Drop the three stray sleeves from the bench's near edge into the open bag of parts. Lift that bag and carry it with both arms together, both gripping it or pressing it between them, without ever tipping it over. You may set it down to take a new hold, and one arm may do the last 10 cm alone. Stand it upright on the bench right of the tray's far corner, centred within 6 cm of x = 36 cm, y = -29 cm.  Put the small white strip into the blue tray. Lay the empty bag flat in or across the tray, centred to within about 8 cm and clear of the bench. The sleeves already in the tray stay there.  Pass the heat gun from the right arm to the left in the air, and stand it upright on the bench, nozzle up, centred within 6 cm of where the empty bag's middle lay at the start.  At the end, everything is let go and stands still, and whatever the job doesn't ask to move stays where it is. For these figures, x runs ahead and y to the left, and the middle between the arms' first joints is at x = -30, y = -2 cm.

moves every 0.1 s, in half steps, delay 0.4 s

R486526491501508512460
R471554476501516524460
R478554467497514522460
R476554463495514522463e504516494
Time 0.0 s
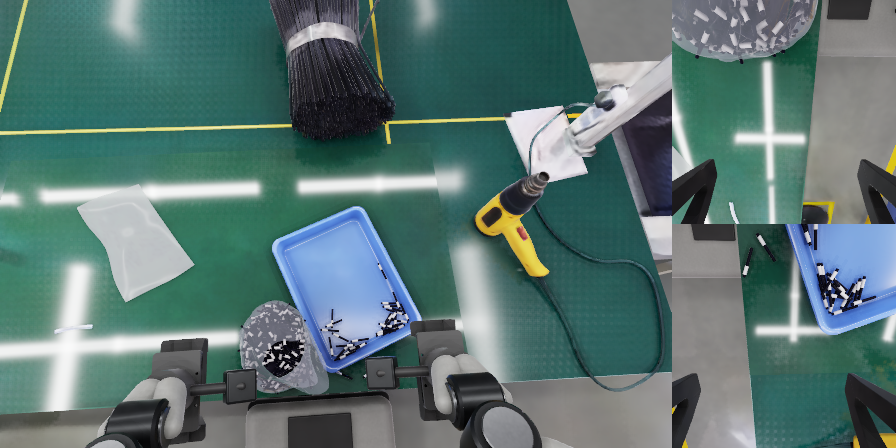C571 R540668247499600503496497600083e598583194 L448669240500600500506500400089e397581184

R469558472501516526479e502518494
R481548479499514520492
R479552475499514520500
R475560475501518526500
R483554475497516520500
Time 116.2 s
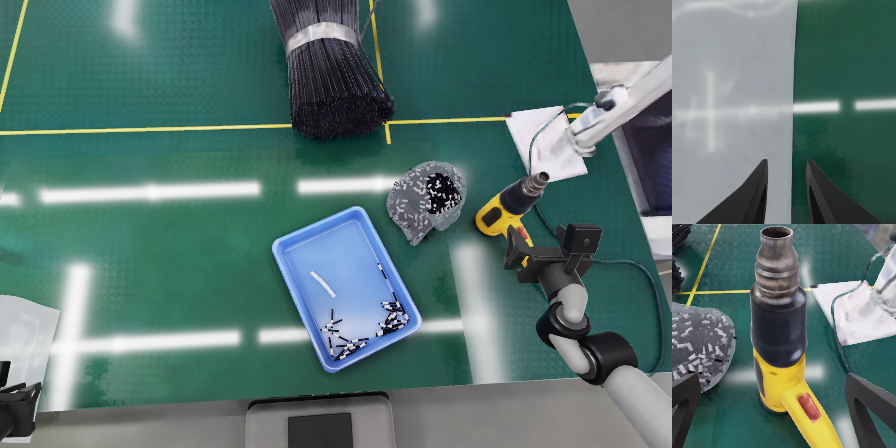C571 R595665306501540592600500499089e601597193 L357708239489586550599513500024e405638145

hold
R503512520
R504526542
R499534554
R489534556
R489532550
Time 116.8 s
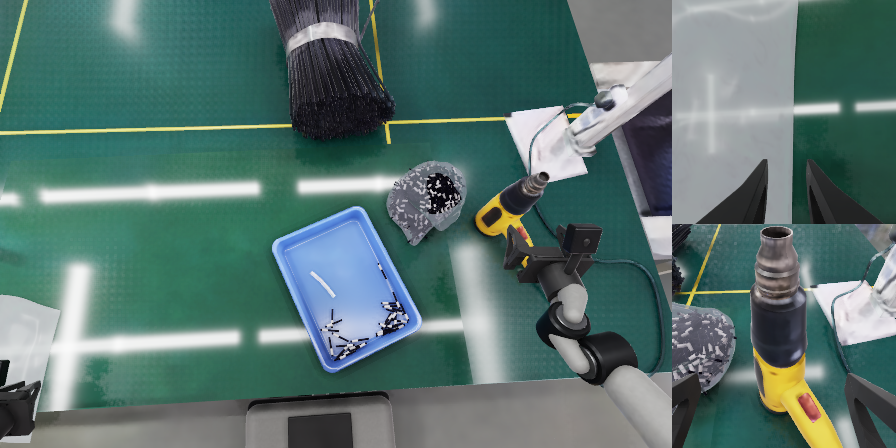C571 R596665307502540591600499499089e600599194 L357707239489586550599513500024e405638145

R490526544
R488518535
R489506523
R493504520
R497506522
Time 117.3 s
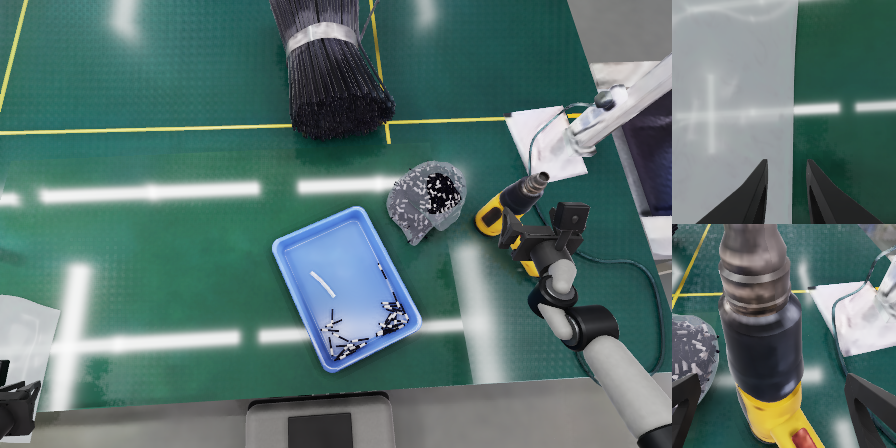C571 R597673319502541591600499498089e595608201 L357707239489586550599513500024e405638145

R495508520
R491506518
R493504516
R495502514
R493502514
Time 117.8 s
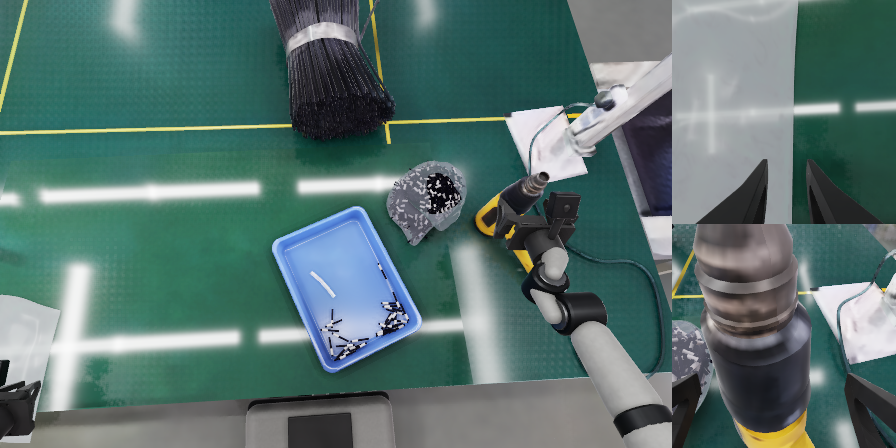C571 R597675324502540591600499498089e591613205 L357707239489586550599513500024e405638145

R495504514
R495504510
R496500506500500500460
R496498504500500500460
R498498504500500500460
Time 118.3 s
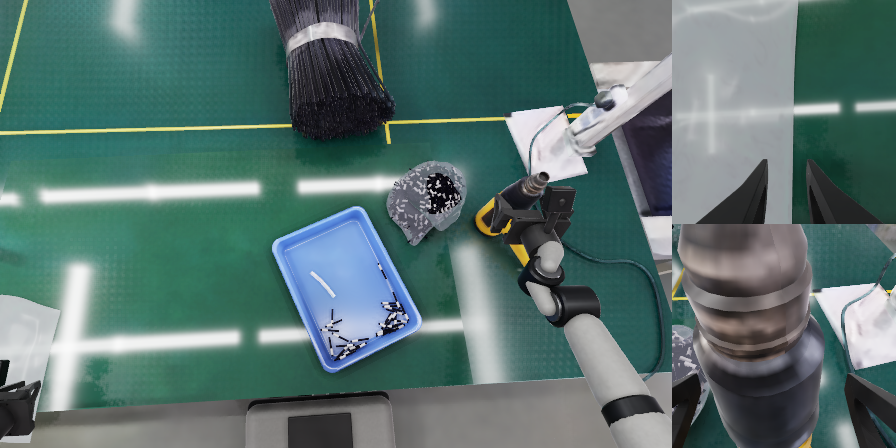C571 R597676327502540592600499499089e588614207 L357707239489586550599513500024e405638145

R498500502500500500460
R498500502500500500460
R498500502500500500460
hold
hold
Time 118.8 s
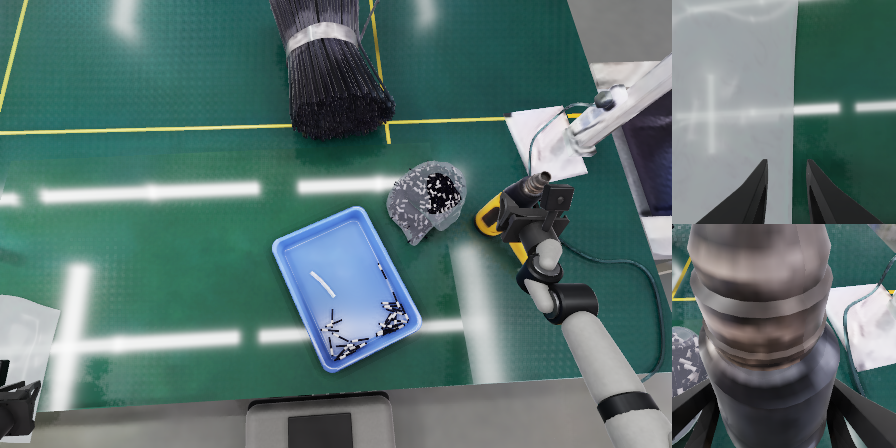C571 R596676327501540591600499499061e588615208 L357707239489586550599513500024e405638145

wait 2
R495464484 L522464507504504498540
R492430468 L543426516506508496540
R494406452 L569416526514518491540
R511390450506504496490 L585438524519524487532
R508402452508498494490 L581466512517522487521
R496422458508490496490 L571474512515518489508e529522477
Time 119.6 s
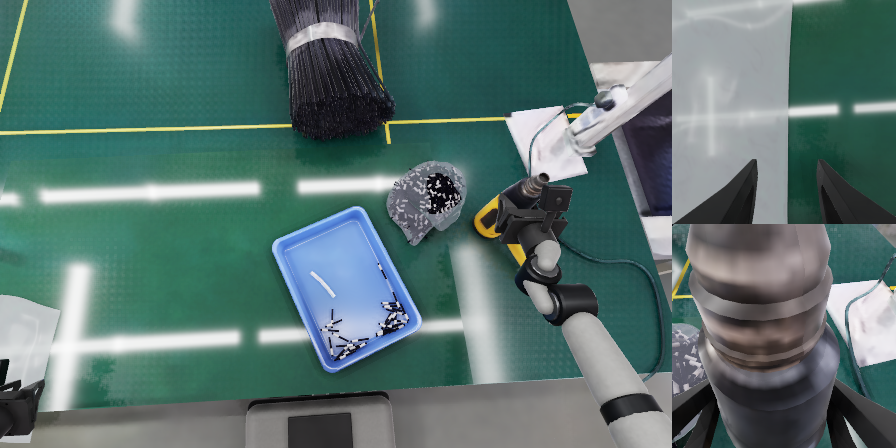C571 R592675323499544590600501500061e591611205 L361699242490584553599513498057e406638143

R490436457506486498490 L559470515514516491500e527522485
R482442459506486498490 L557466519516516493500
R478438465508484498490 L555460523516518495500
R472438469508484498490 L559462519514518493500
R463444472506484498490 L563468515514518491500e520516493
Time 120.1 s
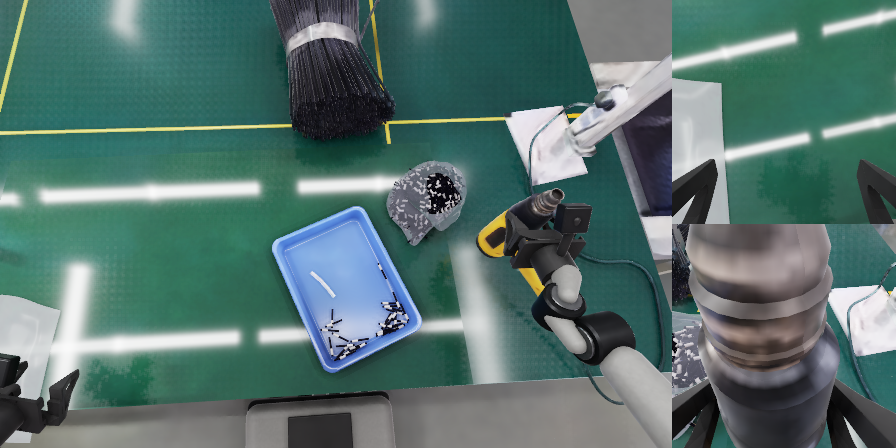C571 R589661309495544590600500506061e600595194 L381688248510575565598504480088e410640138

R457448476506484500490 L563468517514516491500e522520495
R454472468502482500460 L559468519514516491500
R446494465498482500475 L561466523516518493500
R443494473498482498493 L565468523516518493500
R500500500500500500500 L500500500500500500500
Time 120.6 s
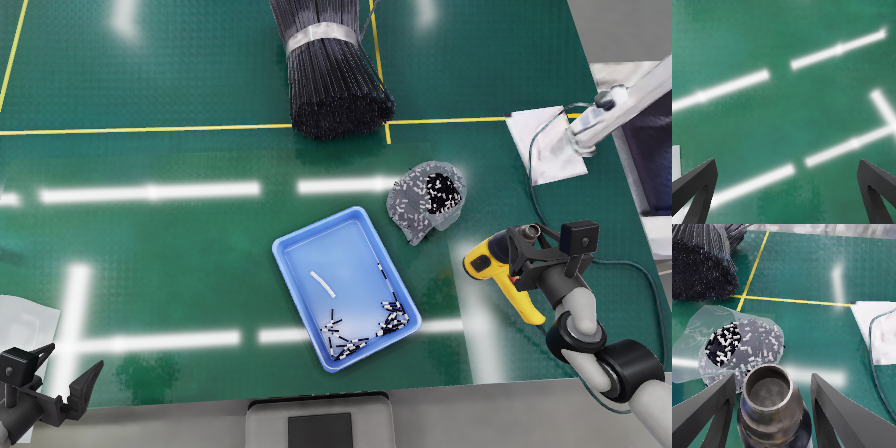C571 R579648301482539590598499520026e602585188 L396679253525565572594501466088e413642136

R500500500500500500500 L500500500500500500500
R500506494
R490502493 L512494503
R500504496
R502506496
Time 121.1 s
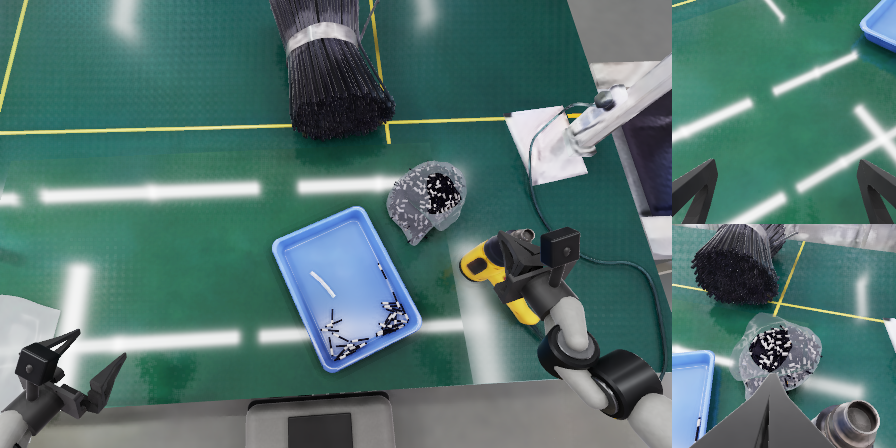C571 R572647298475540588596499528000e602581186 L403675257533558574591501459088e415644137

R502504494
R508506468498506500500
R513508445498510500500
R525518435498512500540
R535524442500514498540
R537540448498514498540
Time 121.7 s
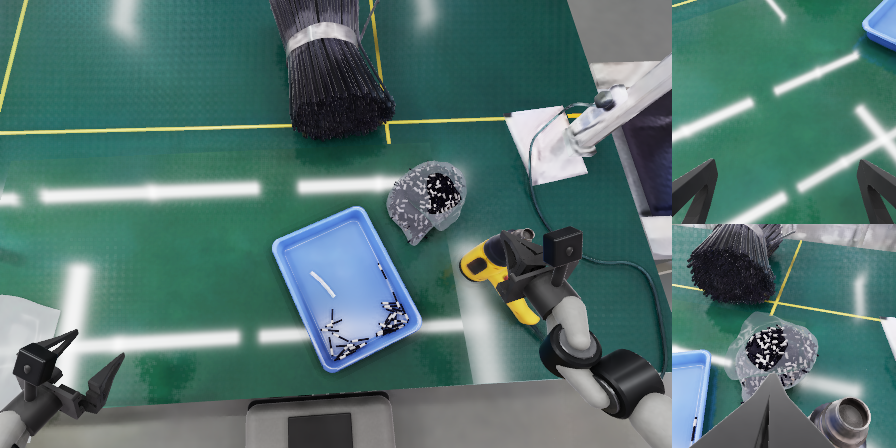C571 R570647296474539588596499529000e602580185 L405674257534558574590502457088e415644137

R534548456498512500540
R535550472498512500540
R533546482498510500534
R531540490498510500517
R512526493498506502506
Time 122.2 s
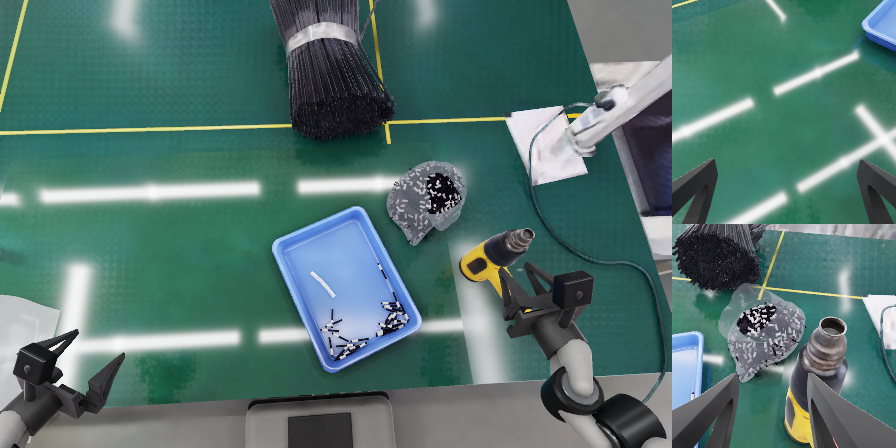C571 R576653283482539590598500519056e602577181 L405674257534558574590502457088e415644137

R508522492
R514520495500504500500
R514524493498506500500
R508522494
R508516496
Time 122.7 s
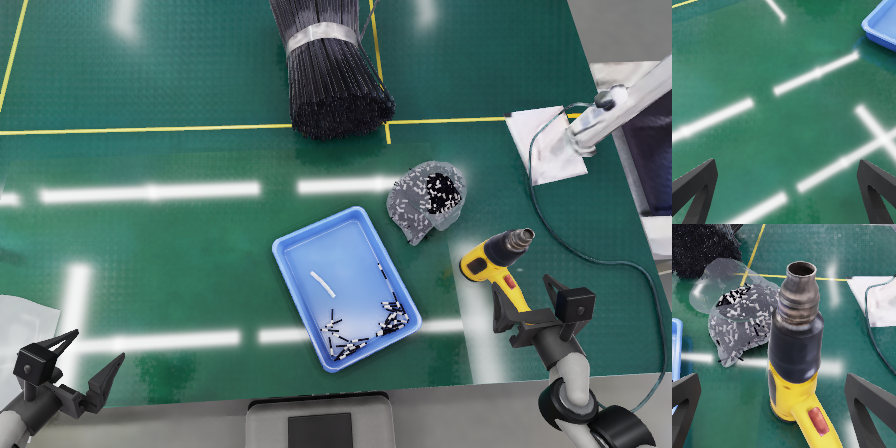C571 R582660281488540591599500513089e603581181 L405674257534558574590502457088e415644137

R510516495500504500500
R508514494
R506514496
R508514496
R504508496
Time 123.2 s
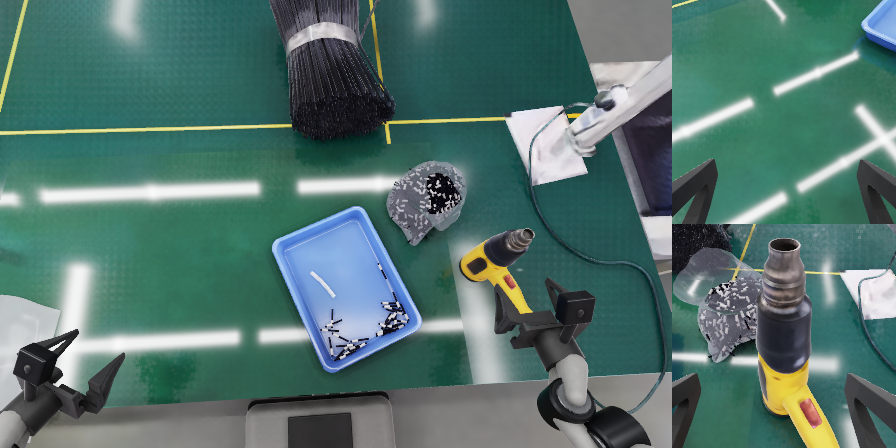C571 R584664280491540591599499510089e603583182 L405674257534558574590502457088e415644137

R500506496
hold
hold
hold
hold
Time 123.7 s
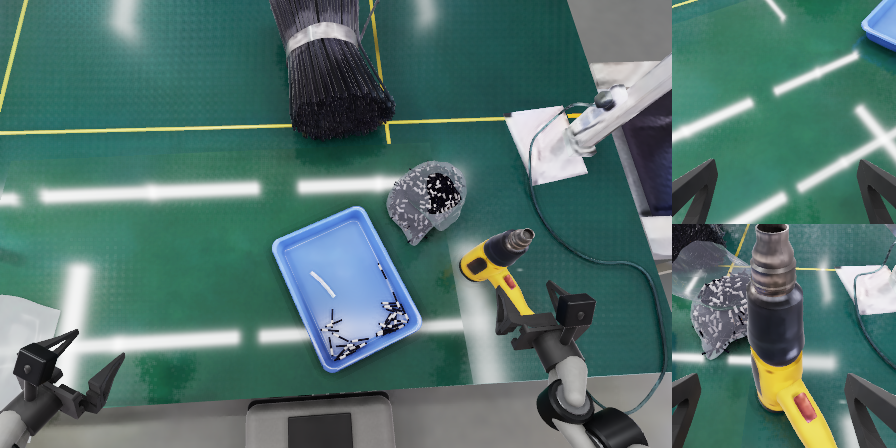C571 R586665279492541591600499509089e603585183 L405674257534558574590502457088e415644137

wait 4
R499510522500504500500
R496520544
R491526556500504502500
R491528554500504502500
R496520530
R495518526
R500518530
R500514534
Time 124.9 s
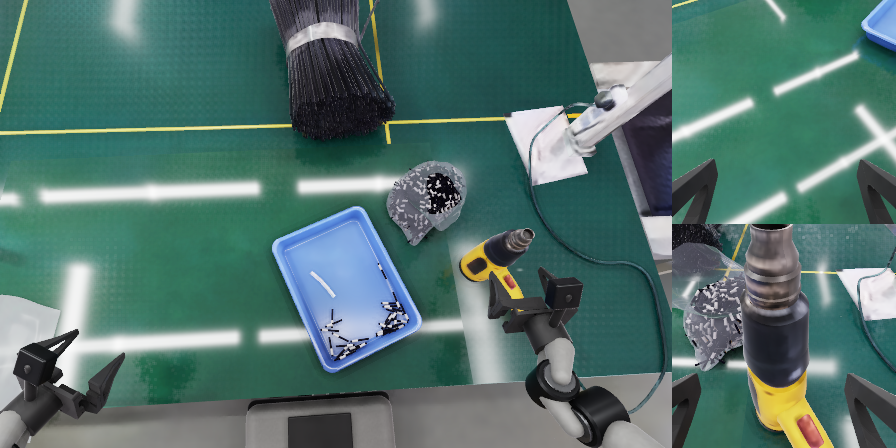C571 R585670289493540592600499508089e603591186 L405674257534558574590502457088e415644137

R493510518
R497510514
R499510516
R499508518
R495506514
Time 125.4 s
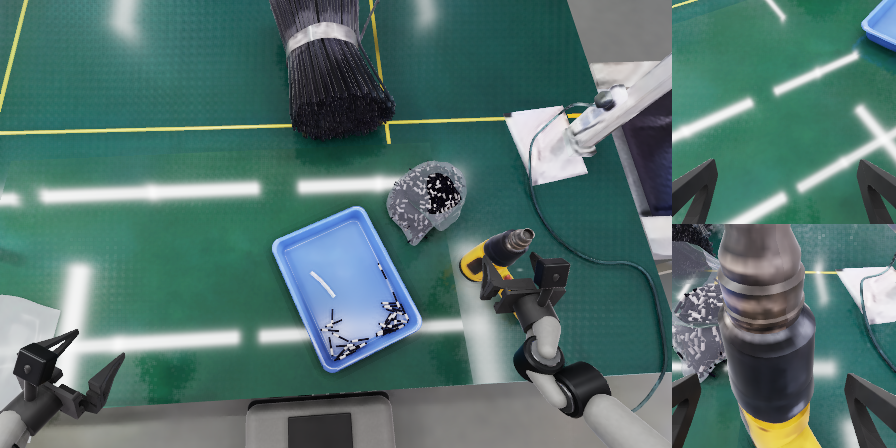C571 R584674295494540592600500506089e601599190 L405674257534558574590502457088e415644137

R497506512
R499506512
R497506512e491502514
R497506512e491500514
R497496512
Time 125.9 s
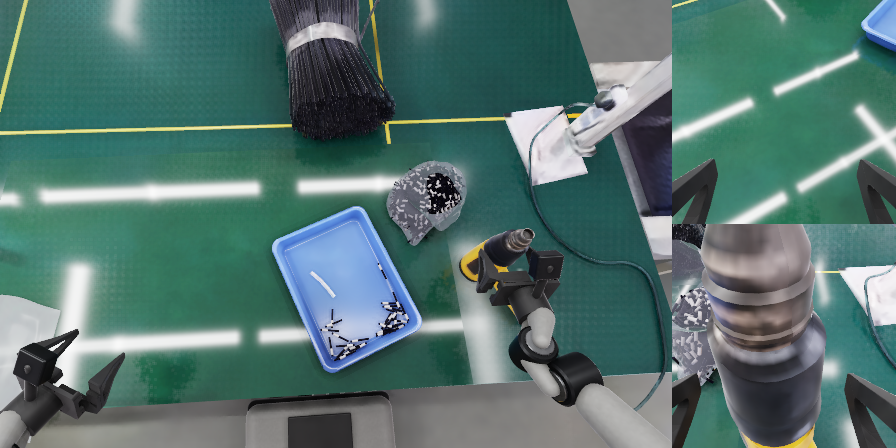C571 R584675299494540592600500506089e600601192 L405674257534558574590502457088e415644137

R497488512502500502460
R502488508502502500460
R502492504500502500460
R500494504500500500460
R502492506500500500460
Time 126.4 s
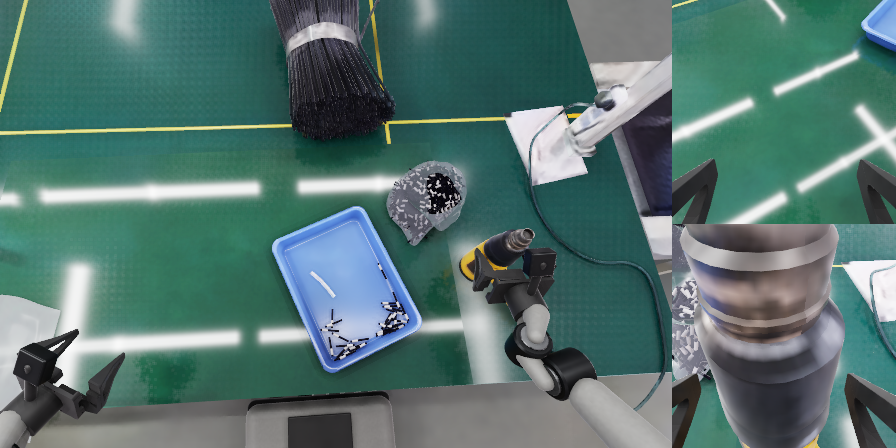C571 R584678300494541591600499507076e599602194 L405674257534558574590502457088e415644137

R502492506502500500460
R502492504
R502494504
R502494504
R502494502
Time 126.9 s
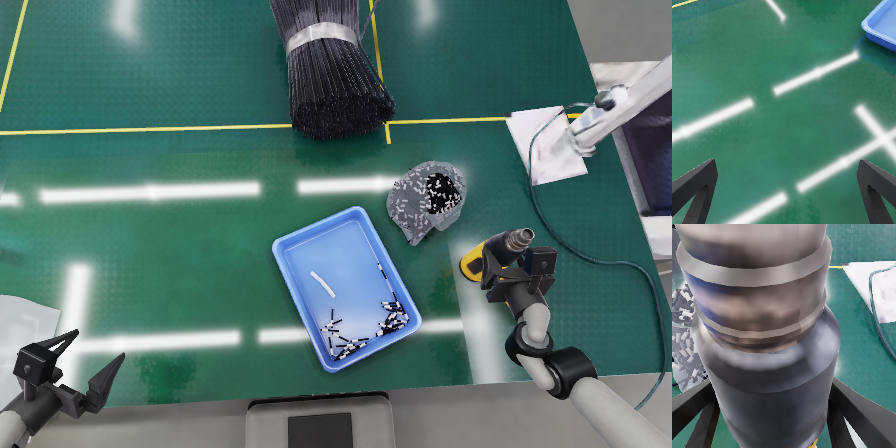C571 R584678300494542591600500507061e599602194 L405674257534558574590502457088e415644137

R502494502
R500494504
R498496504
R500496502
R500496502
R500496502
R500496502
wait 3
R496458492 L522466507504506496500
R491418482 L543430516510512495500
R485406485500498498490 L559426525514516493500
R488414495502498496490 L561446525514514493500
R482436493500496498490 L559464521512514491500
R463454488496488500490 L565468523514514491500
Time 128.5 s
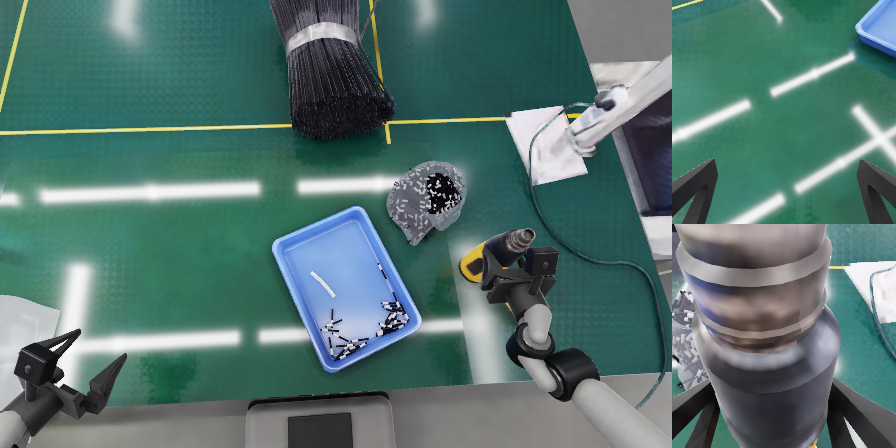C571 R581672298493542590600501508061e600598193 L409669258538555574588501453088e415644137

R454458490496482500490 L565470527514514493500
R450456495500480500490 L567472527514516493500
R444464493500480498490 L563474529514514493500
R437476487498480498490 L567478529514514493500
R433482485498478500490 L565480527514514493500
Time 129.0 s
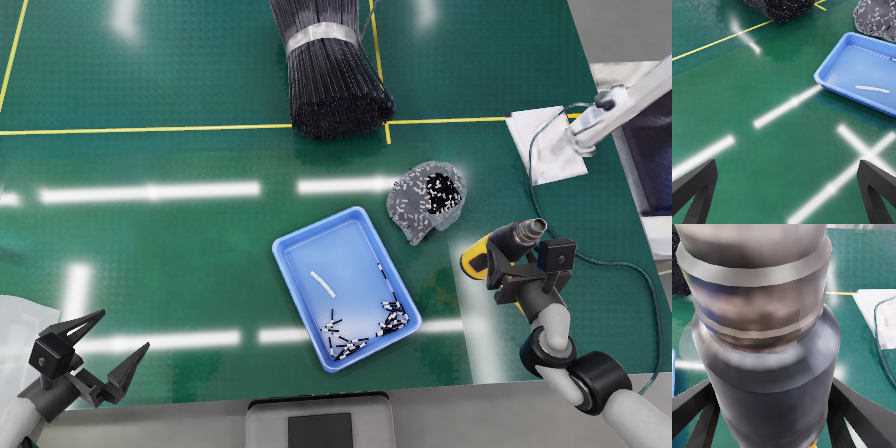C571 R574655297486541590599500515061e601586189 L425660264552544573581501442088e414646141

R431484484500478500490 L563484529514514495500e478490529
R433484485500478498490 L562488531514514497500e476488535
R431490484500478498490 L560492531512514495500
R427492488500478500490 L558494531514512495500
R424494492498478500490 L558496533514512497500
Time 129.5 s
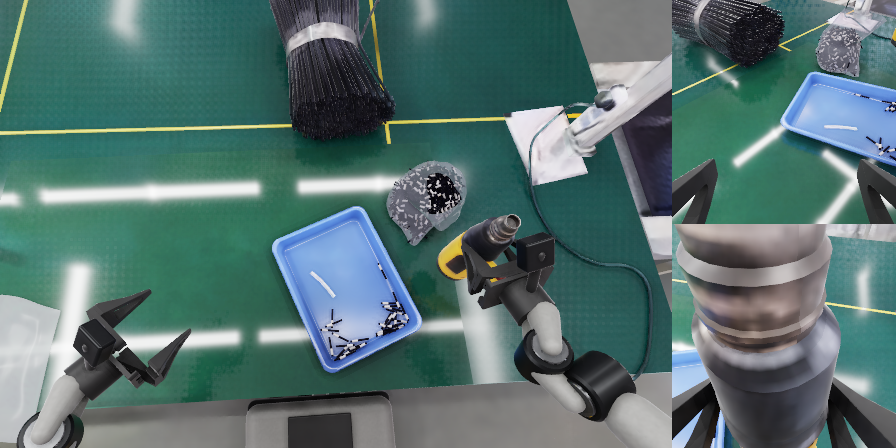C571 R559648295471541586595501532061e601582188 L443655270564531570573503432088e413647147

R418494492498478500490 L558496533514512495500
R418490498500478500490 L556492535510506499500
R420490502502476500490 L558492537e498498548
R422490504502476500490 L560492535e499496550
R424494506502478500490e484514533 L529494524
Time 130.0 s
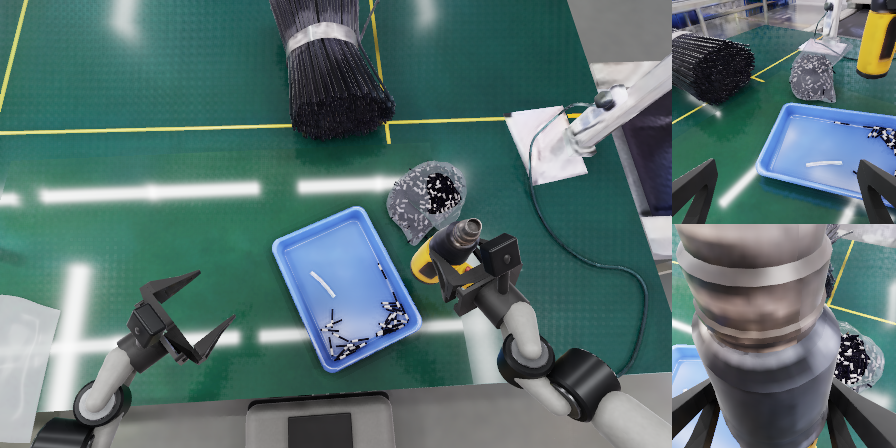C571 R543646292457542580588500547061e600583190 L460655276575520563563506423088e411646156

R421496508500478500490e480516537 L503496512
R421494508500478500490 L492500506
R419490510502478502490 L494500506
R421492512502478500490 L494500506
R425494510500478500490 L494500506
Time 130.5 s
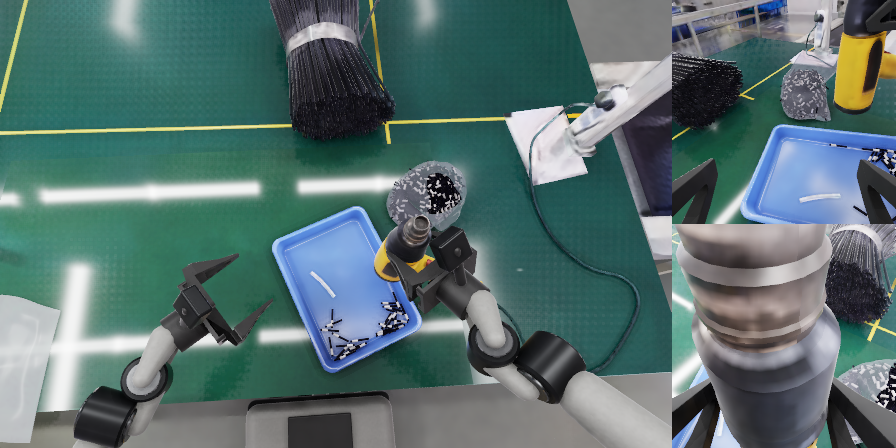C571 R526646294443542570578500563061e598587196 L472654281576518562562507422088e411646164

R423494508500478500490 L496500504e488488505
R423492510502478500490 L496500504e486486505
R427492510502480500490
R450492505502486502490 L504502496
R460494504502488502490 L504502496
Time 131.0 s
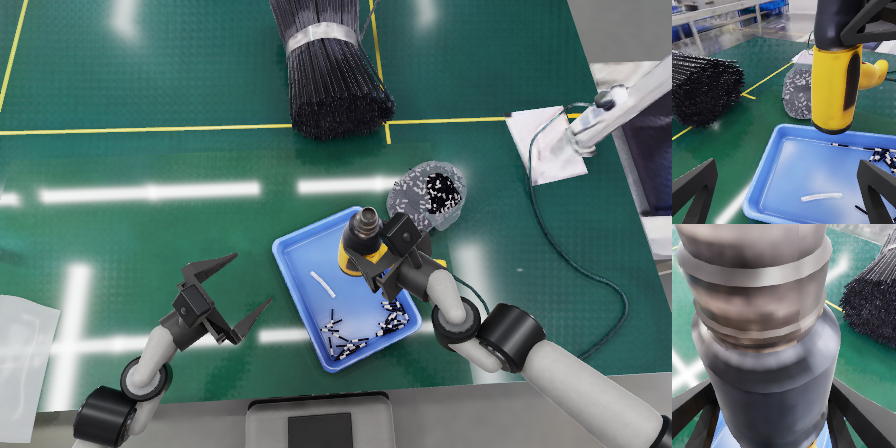C571 R508645296431542559565501576061e593592205 L470654282575519564564508423088e411646165

R464496504500490500490
R462494504500490500490
R462490502502490500490 Le488488503
R470492502502492500490 Le488486505
R478494503500494500490
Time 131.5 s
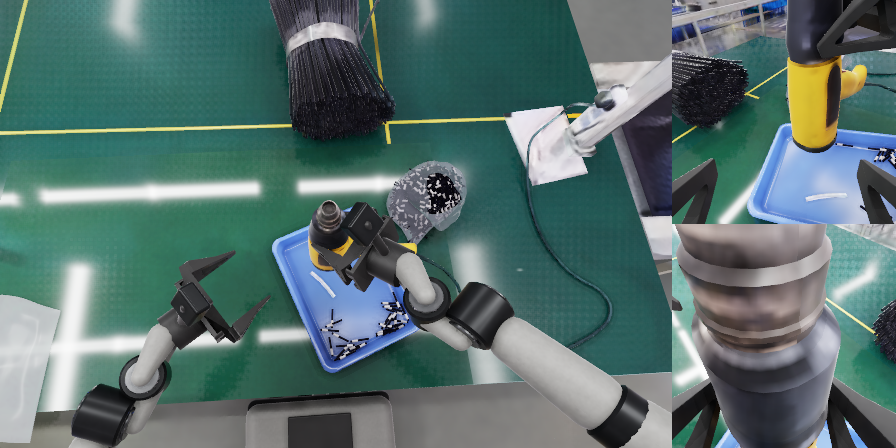C571 R497645298425542551556501583061e588596211 L471654282575519564563508423088e409644165

R482496501 L498496502
R482494501502496500490
R480494501502494500490
R480494501
R484494501500496502490 Le488486505
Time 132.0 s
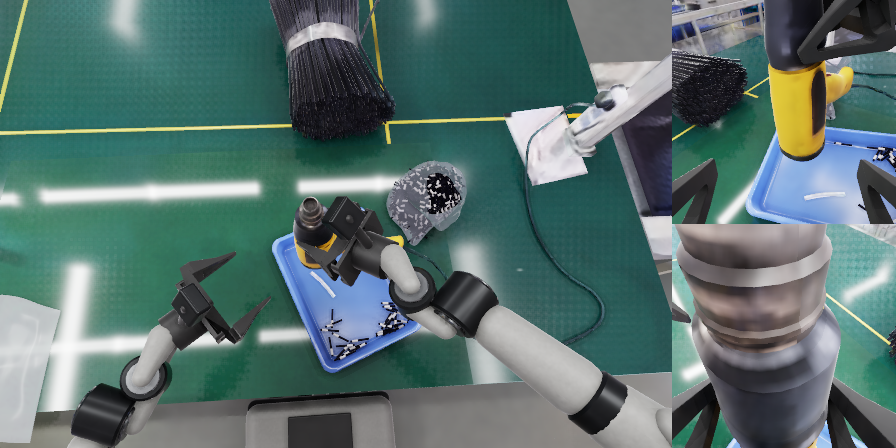C571 R491645299422542546551501586061e585598214 L471654282575519563563508423088e408643166

R488494501 Le490488505
R492494502
R494494500
R492496498
R494496498
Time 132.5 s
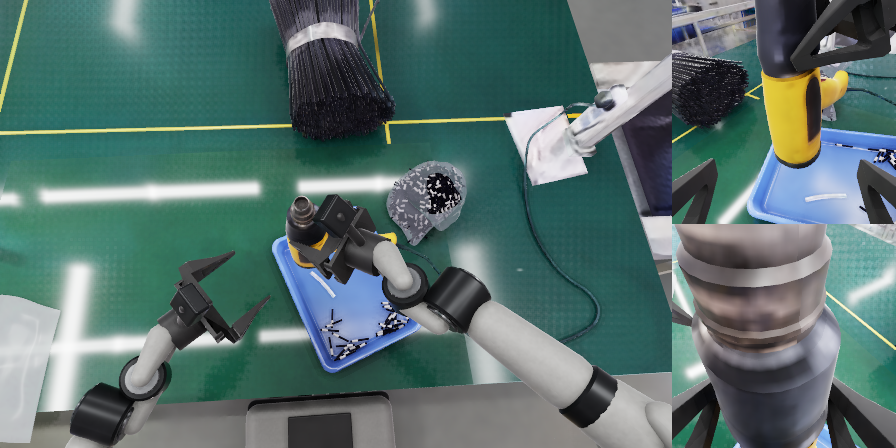C571 R489644299421542544549501587061e583598215 L470654282575519564563508423088e407642166

R494496498
R494498498
R496500498
hold
hold
hold
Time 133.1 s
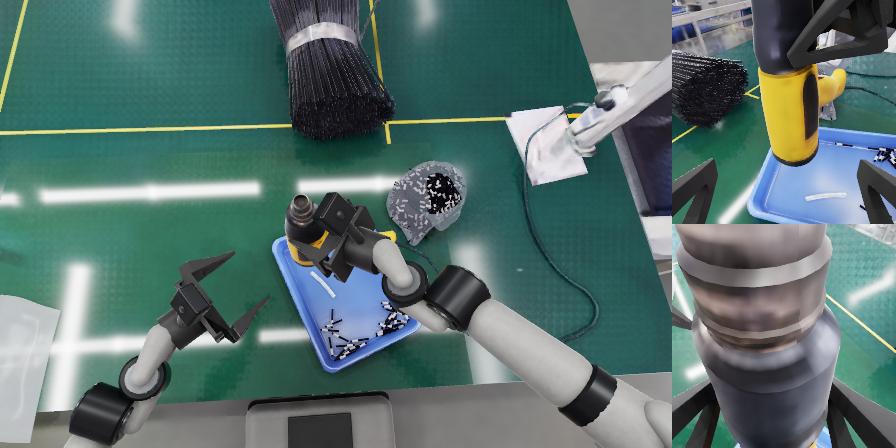C571 R489644299420542544549501587061e583598215 L470654282575519564563508423088e407642166

hold
L517510515496500496500
L535518528492500492500
L542516536493498490500
L540510540494498492500
L542512538496498496500
L542512538
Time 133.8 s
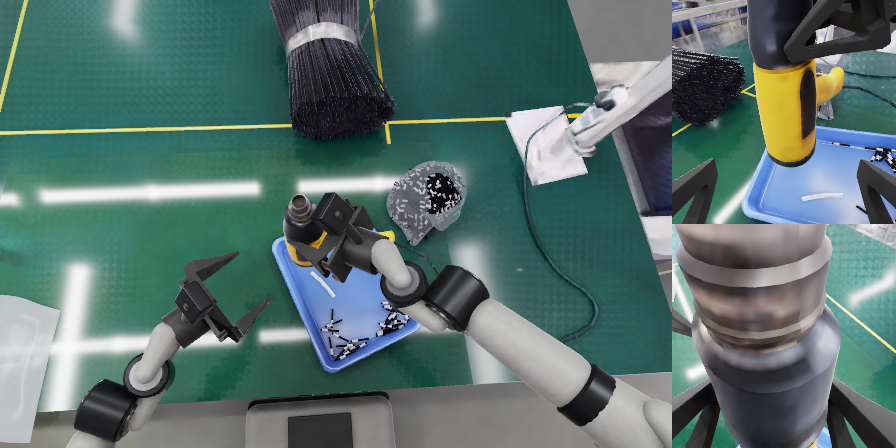C571 R488644299420541544549501587061e583598215 L474657284576519562563503422088e409643169

L525502525
L521498525
L525500527
L531502526
L517498515
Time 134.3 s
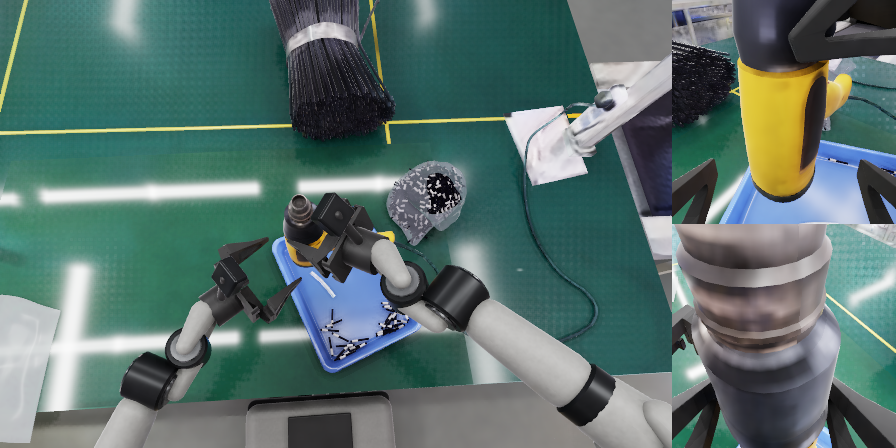C571 R488644299420541544549501587061e583598215 L483661291576518562564497423088e416647177

L511498515
L513500515
L515500515
L513500513
L509500512
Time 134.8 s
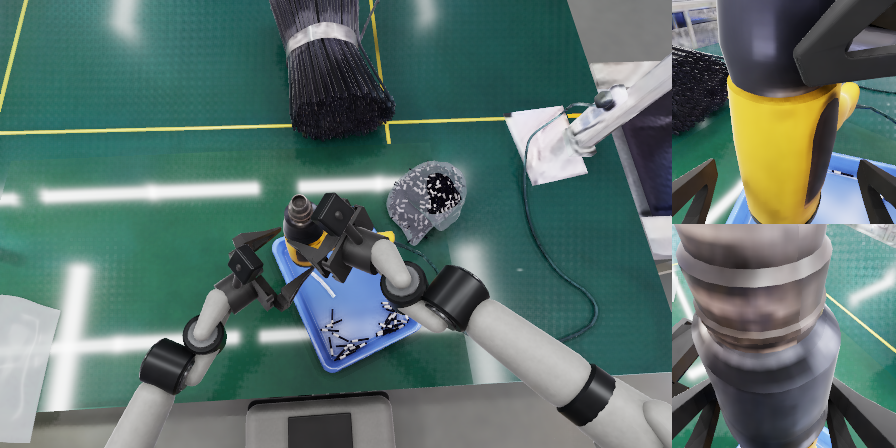C571 R488644299420541544549501587061e583598215 L488662296576518563564498423088e420648182

L511498511
L511498511
L511500511
L508500506500500500460
L504498504500500500460
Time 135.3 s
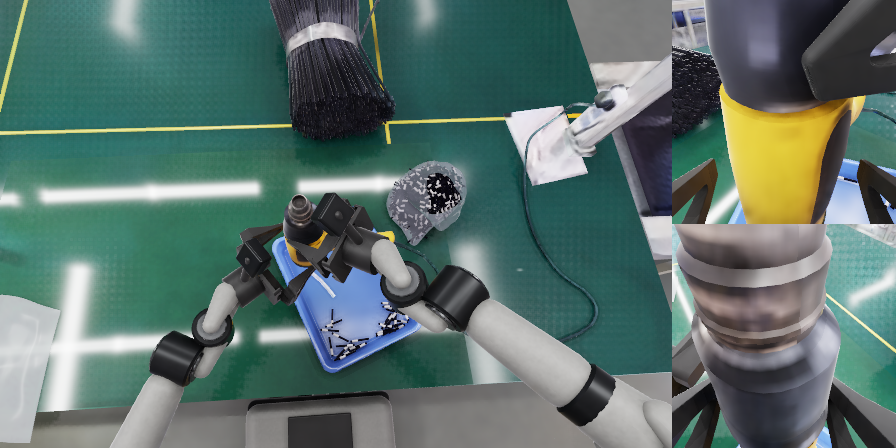C571 R488644299420541544549501587061e583598215 L490663298576518563564497423088e422649184

L502496502502500500460
L500496504502500500460
L502496502500500500460
L500498502500500500460
L500496502
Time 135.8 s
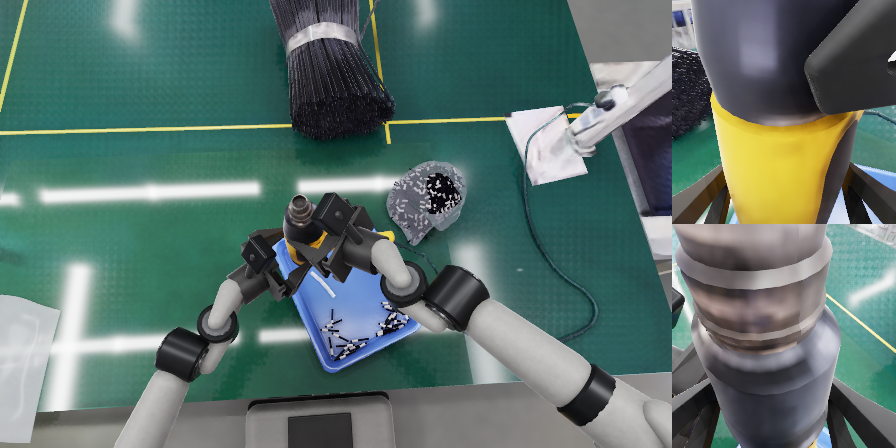C571 R488644299420541544549501587061e583598215 L492663299576518563564497423066e423649185

L502496502
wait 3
R498500500500500500530
R498500498500500500530
R498502498500500500527
R506516498498500498508 L504482500
R508518498 L504480502506500498490
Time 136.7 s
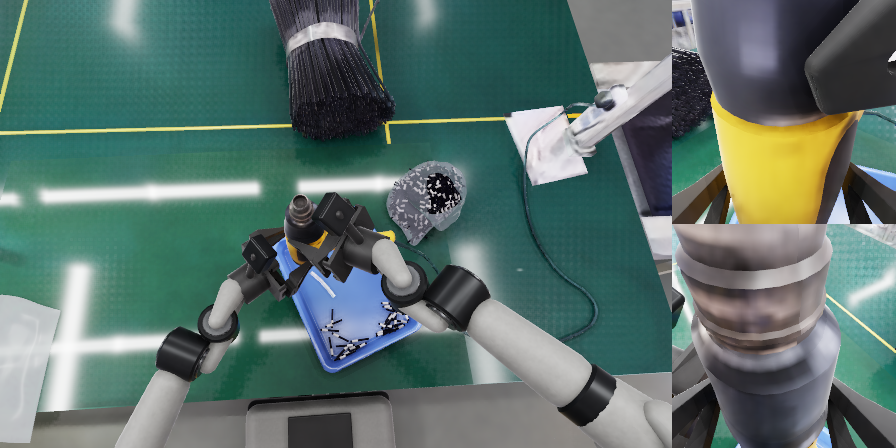C571 R488643299420541544548500588072e583598215 L492664299576519562564496423067e423649186

R506512498 L502484502
R506510498 L502490502
R529498485 L500494502
R549484472 L500496502
R557480475 L500496500
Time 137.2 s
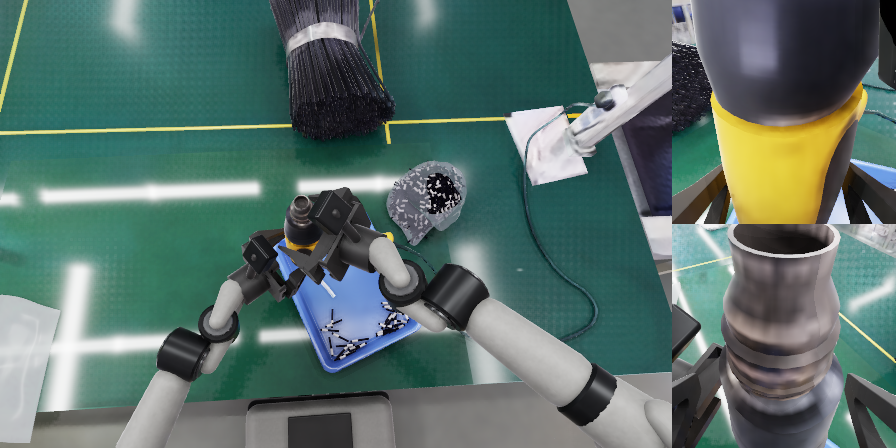C571 R487641299419539544548499588089e584597215 L492664299576519563564497423067e424649185

R555478479 L470498502
R553474475 L440502505
R555476475 L426506506
R561480477 L424516504498494500490
R561482475 L430524496494492500490
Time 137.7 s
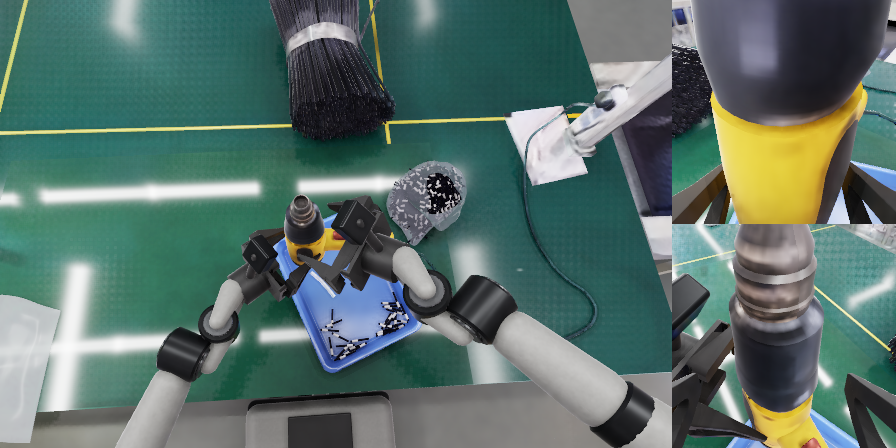C571 R496639295420540544548500588089e589593209 L491663299576518563564497423067e423649185

R557482477 L432520499496490500490
R559484477 L426516502498486500490
R559484475 L426512502498482498490
R557488477 L428514500498482500490
R559488477 L426516500498482500490
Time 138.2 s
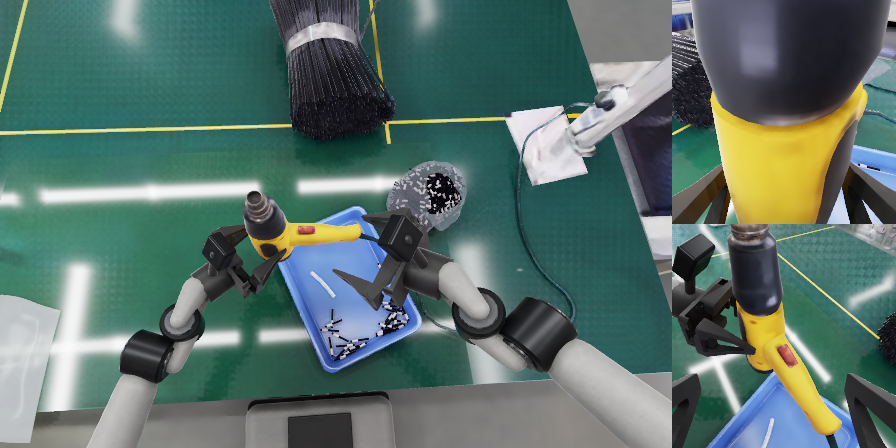C571 R510635288420541544548499588089e596584199 L473664301572518567568499427067e418647182

R559486475 L426514500498482500490
R559488479 L426512502498482500490
R561488479 L426514502498482500490
R561486475 L424516502498482500490
R559488477 L422522502498482502490
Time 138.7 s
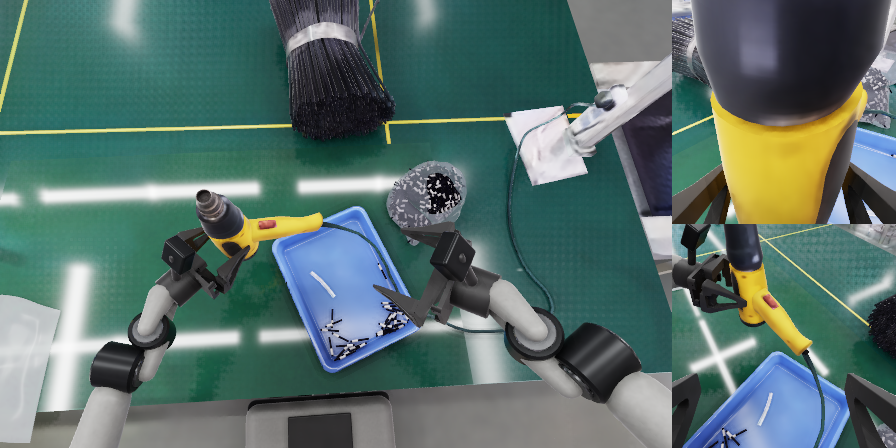C571 R524632282419540543547499588089e599576189 L456665303562517577578498437067e416647177

R535494488 L422524502498482500490
R512496497 L420522502498480500490
L422520502498480500490
L422520500498482500490
L422522500498482500490
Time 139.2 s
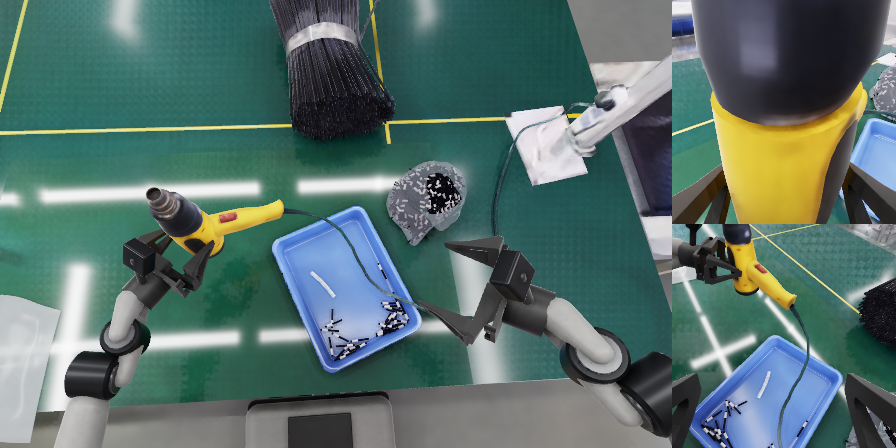C571 R537630277420541544548499588089e600570181 L440666304551517584586499449067e415648174

L424524502498482500490
L422524502500480500490
L422522502500480500490
L424518502500480500490
L422518504500480500490
